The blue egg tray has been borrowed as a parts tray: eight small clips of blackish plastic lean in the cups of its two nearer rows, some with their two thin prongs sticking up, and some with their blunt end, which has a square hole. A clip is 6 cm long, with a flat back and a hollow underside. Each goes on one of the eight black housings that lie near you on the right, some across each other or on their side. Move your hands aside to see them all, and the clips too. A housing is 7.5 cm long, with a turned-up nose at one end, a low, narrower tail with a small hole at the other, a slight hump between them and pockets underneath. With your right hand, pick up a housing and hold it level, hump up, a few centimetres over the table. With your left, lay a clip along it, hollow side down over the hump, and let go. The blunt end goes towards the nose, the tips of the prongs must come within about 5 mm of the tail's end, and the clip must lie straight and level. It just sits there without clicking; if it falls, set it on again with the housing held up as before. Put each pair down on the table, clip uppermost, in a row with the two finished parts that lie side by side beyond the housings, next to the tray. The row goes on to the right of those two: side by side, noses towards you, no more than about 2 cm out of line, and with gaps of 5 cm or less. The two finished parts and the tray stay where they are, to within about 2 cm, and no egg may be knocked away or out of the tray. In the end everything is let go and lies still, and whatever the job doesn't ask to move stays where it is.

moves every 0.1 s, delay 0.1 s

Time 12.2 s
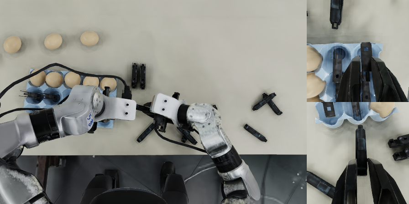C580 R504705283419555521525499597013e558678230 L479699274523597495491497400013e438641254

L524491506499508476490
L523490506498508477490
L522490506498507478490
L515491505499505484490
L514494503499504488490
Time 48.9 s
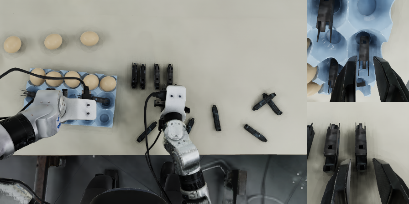C580 R524713297502549587600499498027e536690217 L449703275496600502501502400021e432630247

R500489494 L498510503
R504482488500500500507 L498508502
R508477483499499500507 L498507502
R518483478498498500500 L498504502
R527492476498497499500 L499503502
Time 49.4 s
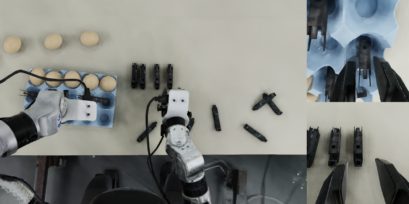C580 R526707293501549587600499499033e537690215 L449707275497600501500501400021e432632248

R530498476498496500500 L499502502
R529497478498496501500 L498501502
R531497478498496501500 L498500502
R533499478498496500500 L498500501
R523498486 L498500501
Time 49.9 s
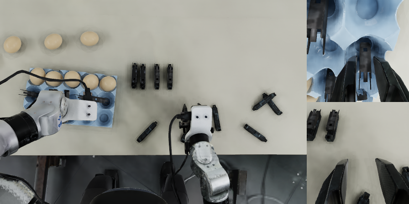C580 R541706280496554584600497506033e548687203 L449707275497600501499501400021e433632249

R523496487501498501500 L498500501500500501480
R528498483500497501500 L498500501500500501480
R536499478499497499500 L499500500500500500488
R525496488 L500500500500500500488
R523497490500499500500 L500500500500500500488
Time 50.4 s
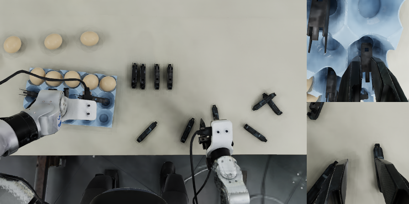C580 R551706272492555583599498512033e555681193 L448707276496600502499502400013e433632249

R525498487499498500500
R522499489
R514498497
R507497501 L500495500
R506499500 L500490500
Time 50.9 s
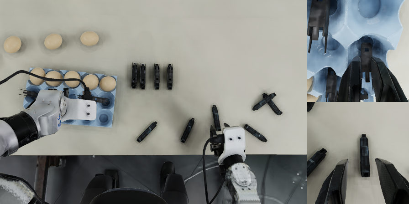C580 R555706269489556582599499514033e558677189 L448707276496600502499502400013e432631248

R506499500 L502481500500500499490
R506499500 L503474499500500498490
R505499500e505495498 L512477498499502492490
R503500499e505495498 L520483497498503487490
L531489498498505481490
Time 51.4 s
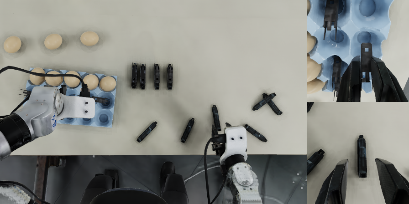C580 R557705269490555583599498514033e558676189 L451699276503600501499501400013e431628245

L537489499499505478490
L538491499499505476490
L539491498498505475490
L538491499498505476490
L535490500498504478490
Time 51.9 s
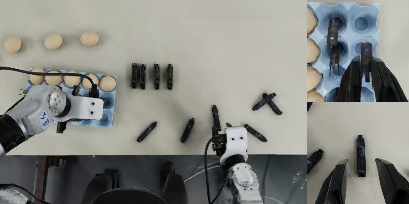C580 R557706269490556582599498514033e559676189 L466697274535594495491498400013e429631244

L527491501499503483490
L524492501499503485490e499510502
L521493501499502487490e499510502
L519492501499502488490
L517491502500502490490
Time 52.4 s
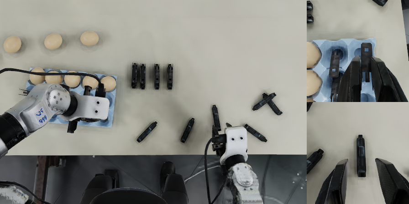C580 R557706269490556582599498514033e559676189 L475696274553585491487497401013e428634245

L514493501500502491490
L511494501500501493490
L510494501500501494490
Re504496499 L511494500499501493490
Re504495499 L512495500499501492490
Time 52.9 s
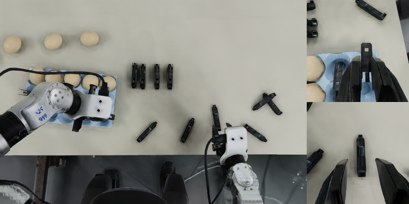C580 R557706269490556582599498514033e559675189 L478695274559580489485498401013e429635246

L510495500499500494490
L507495501500500496490
L504495501
L504496501
L504496501
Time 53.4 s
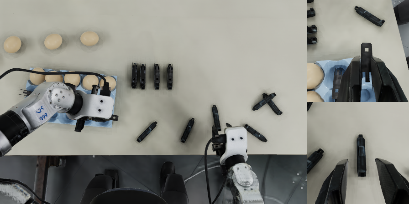C580 R557706269490556582599498514033e560675189 L480695273562578488484497401013e429636246

L503496501
L503497501
L502498501
hold
hold
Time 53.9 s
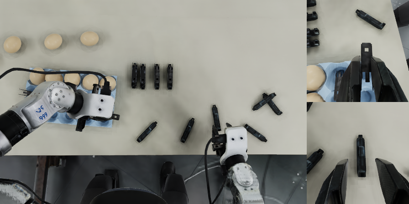C580 R557706269490556582599498514033e560675189 L481694274563577488484498401013e429636246

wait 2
R501504501501500500494
R501508501501500500494
R502514502
R501517501
R501516500
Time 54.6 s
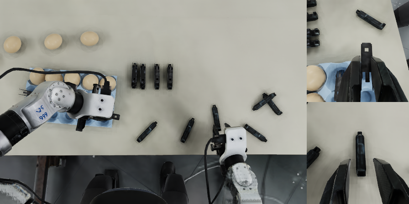C580 R557709269490555583599498513028e559675189 L481694274563577488484498401013e429636246

R499513501
R499508501
R499504502
R499503500
R499503500
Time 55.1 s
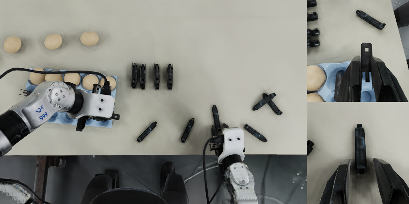C580 R557713270490554583599498513028e558676189 L481694274563577488484498401013e429636246

R499503499499500500473
R499503499499500500473
R501503498498501499487
R501503498498500499488
R501503498499500500488
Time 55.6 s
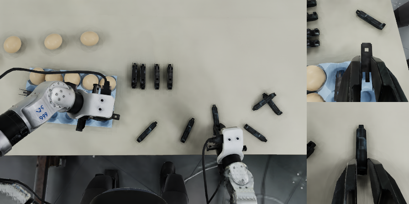C580 R557713270489554583599498514013e558676189 L481694274563577488484498401013e429636246

R501502499
R501502499
R501502499
R501502499
R501502499
R499497499
R498491499499499500490
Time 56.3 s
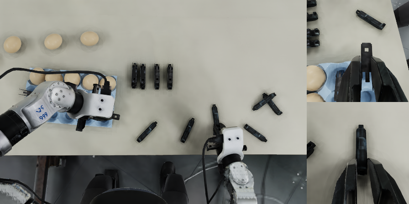C580 R557713270489554583599498514013e559676189 L481694274563577488484498401013e429636246

R485487501499493500490
R472485505500486500490
R461485509502481501490
R455489509502479502490
R466492506502484502490
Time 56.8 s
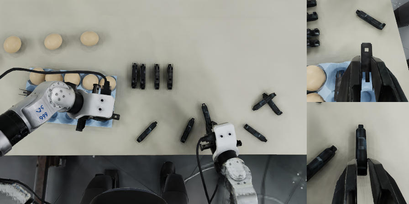C580 R549710271478557579596497529013e561675193 L481694274563577488484498401013e429636246

R466493505502484501490
R462492506502481501490
R467492506502484501490
R467494504501484501490 L502501500500502500490
R463494505501482501490 L504501501500505499490
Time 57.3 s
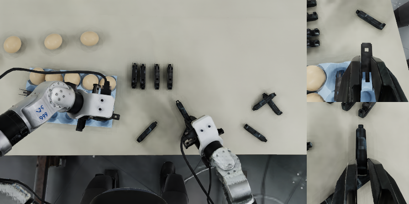C580 R533708275457556570585498553013e564677202 L482694274563576488484498401013e430637247

R469494505501484501490 L504501502500504499490
R468496504500484501490 L507502504500508498490
R464495505501482501490 L511503505500512497490
R469494505501485501490 L509502506501511498490
R472496502501486501490 L507501507501510498490
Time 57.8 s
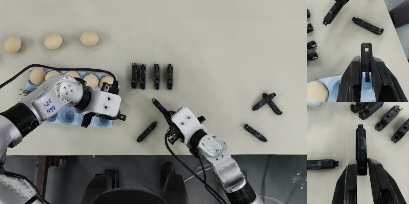C580 R518707278441556557569498573013e564678213 L486695275564574478470497405013e434640251

R473495503501486501490 L508502506500510498490
R473493505502486501490 L508502506500510497490
R477494504501489502490 L505501506501508498490
R481494503501491502490 L506502504501507499490
R484494503502493501490 L507504503501506499490
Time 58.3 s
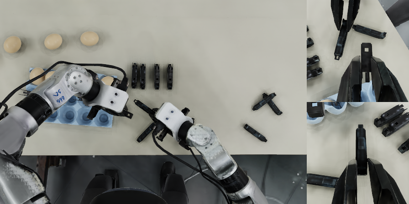C580 R509707280431557546555500583013e562678222 L491696276563571468457497410013e440644255

R487493503502494501490 L506504502500505499490
R488493503502494501490 L504504502500504499490
R490493504502495502490 L503502502501503500490
R492493504503497502490 L503503501
R494492504503498502490 L503504500
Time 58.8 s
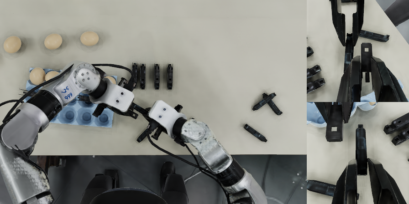C580 R505707280429558541550501586013e561678225 L493698276562570464452498412013e443647257

R495490504504498502490 L504504499500501500490
R496490504503499502490 L502503500
R496491504503499502490
R496491504503499502490
R497492504503499502490
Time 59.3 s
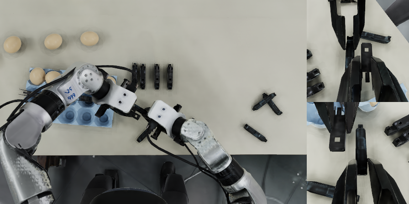C580 R505706280429557541550500587013e561678225 L495699276562569463451497413013e444648257

R498494503
R499496501
hold
hold
hold
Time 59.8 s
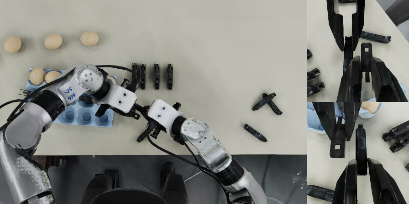C580 R504705281428555542549498587013e561678226 L495699276562569463451498413013e445648257

hold
L501500504
L502500508
L504500512
L504500514
L503500512
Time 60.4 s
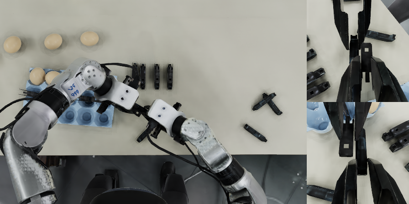C580 R504705281428555542549498587013e561678226 L496700279561570463450498413013e448649258

L501501509
L501503507
L502505504
L501505503
L499505502
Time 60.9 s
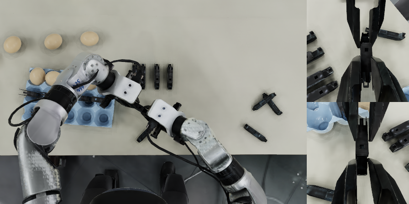C580 R504705281428555542549498587013e561678226 L497701282561570464451498413013e453652259

L499505500
L500505500
L500504499
L500503500
L499502500
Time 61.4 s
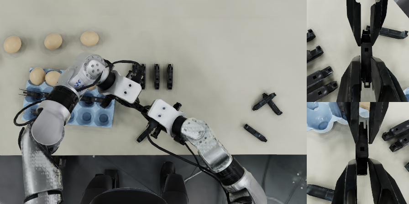C580 R505705281428555542549498587013e561678226 L497703282561570463450498413013e454653259

hold
hold
hold
hold
L500501500499499500522
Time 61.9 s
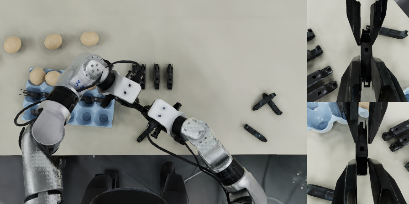C580 R505705281428555542549498587013e561678226 L497703282562570463451498413013e454654259

L500501499499500500522
L500500499500500500516
L500500499
hold
hold
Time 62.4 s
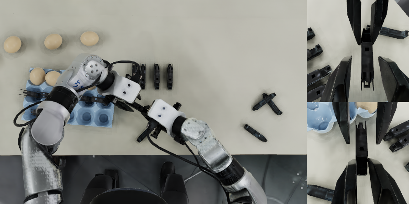C580 R505705281428555542549498587013e561678226 L497703282562569463451498413033e454654259

hold
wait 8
L499495501
L498491502
L496485502500499502496
L494480502500498503500
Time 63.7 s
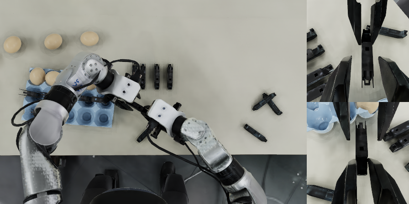C580 R504705281428555542549498587013e561678226 L496701283562570464451498413033e452652259

L492485501503497507500
L491492500505495511500
R502500502500503500490 L489500499506494516500
R505500505500506500490 L488505498506492519500
R511500510500513500490 L487507499507492520500
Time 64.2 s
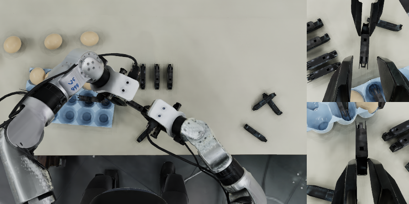C580 R505705281429555543551499586013e560678225 L491695285550583476459499409030e447640258

R517500513500517500490 L486507500507491520500
R520500515500521500490 L486506500506491520500
R522499517500523500490 L485506501506491521500
R523499517500523500490 L485506501506491521500
R524500517500523500490 L485505501505491521500
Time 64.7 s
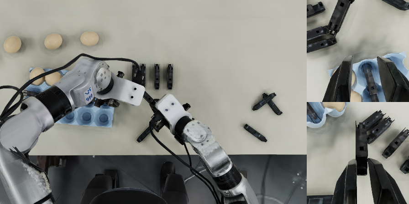C580 R513705287445555563575499566013e557682222 L485696285524597491471498404030e449632258

R524500517500523500490 L484505502505491522500
R524500516499524500490 L484504502505490522500
R525500515499524499490 L483503502505490521500
R524501514499523499490 L483502502504490521500
R524501515500523499490 L483502502503490521500
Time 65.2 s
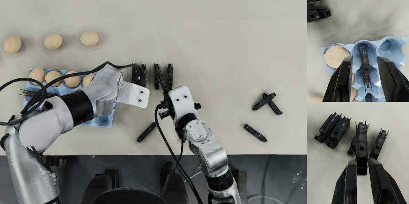C580 R523704293470555578593501535013e549686221 L479696285493600500482498402030e458629259

R525501516500523499490 L483502504503489522500
R524504515500522499490 L484504504503490519500
R521506513500520499490 L485505504503491517500
R513504508500512498490 L489504504502494510500
R507506506501506498490 L492505503501496506500
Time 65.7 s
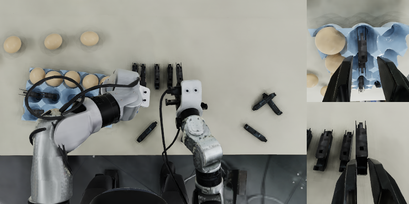C580 R531706297493555583600502507013e542688222 L475697285469595500493498400030e467631259

R503509504501503498490 L494505503501498503500
R501512503 L496506502501499503500
R499511501500501499490 L496504502
R498509500 L497503502
R497508500 L497502503
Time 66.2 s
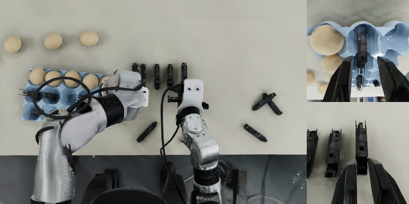C580 R534710299500555583600500500013e541689221 L474699285465594500495498400030e469632259

R496509499 L497502503
R496508499 L497502502
R496505500 L497502501
R496503500 L498501501
R497502500
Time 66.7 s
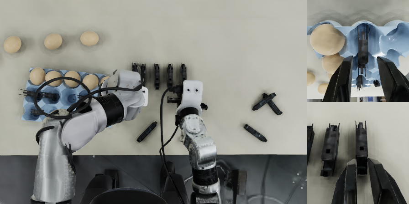C580 R534713299500555583600500500013e541689221 L473699285465594500495498400030e469633259

R496501499
R496501499
R496501499
R496501499
R497501499
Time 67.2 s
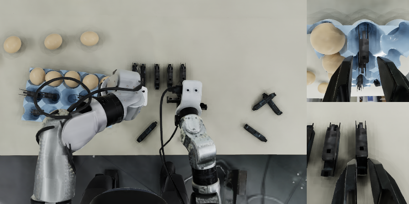C580 R533713299499555584600500501013e541689221 L473699285464593500495499400030e469633260

hold
hold
hold
hold
L499502501502500500491
L499504501504499501491
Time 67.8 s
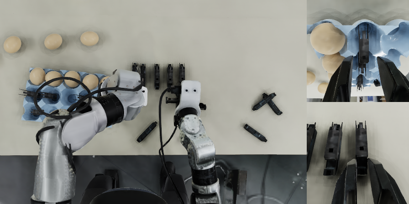C580 R533713299499555584600500501013e541689220 L473699286464593501495500400026e469633260

L499508500505499501495
L500510500505499501500
L501511499
L501510499
L501508499
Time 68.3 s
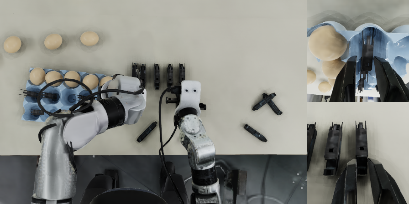C580 R533713299499555584600500501013e541689220 L472703286462592507496506400021e469636260

L501507500
L502505500
L502503500
hold
hold
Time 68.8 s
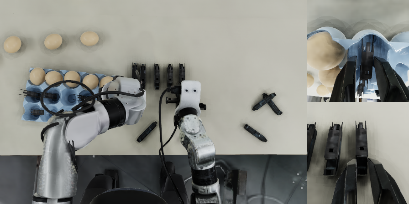C580 R533713299499555584600500501013e541689220 L472706286462592507497506400021e470638260

L501500500500501499479
L501500499500501499479
L501501499499501499488
L501500499499500499488
L501500499499500500488
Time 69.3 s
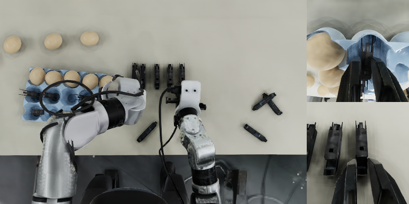C580 R533713299499555584600500501013e541689220 L472706286463593507496506400013e469638260

R500500500500500500515
R500500500500500500515
R501500500500500500511
hold
hold
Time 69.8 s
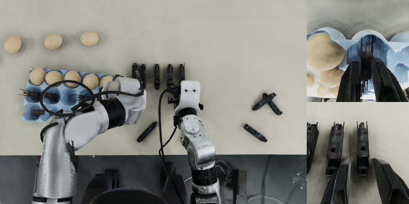C580 R532713299498555584600500502027e541689220 L472706286463593507496506400013e469638260

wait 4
R501495497 L500495500
R501489495 L500491500
R499480491500499500507 L499482500501501499490
R496472490501497501507 L498476500
R494478489498490501500 L498478497500505498490
R491486490495484500500 L499483494499510498490
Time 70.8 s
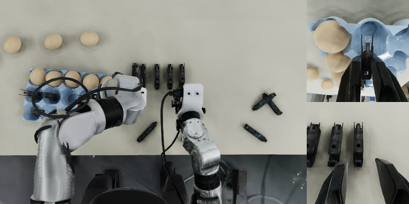C580 R533707294497557582600499505033e543688221 L472698287464593509493507400013e467632259

R488492491494480500500 L499490492498517496490
R486495491493478500500 L500495492498521495490
R486497491492478500500 L500497492497523495490
R485497491492477499500 L500498491497524495490
R485499490492477499500 L500497492497524495490
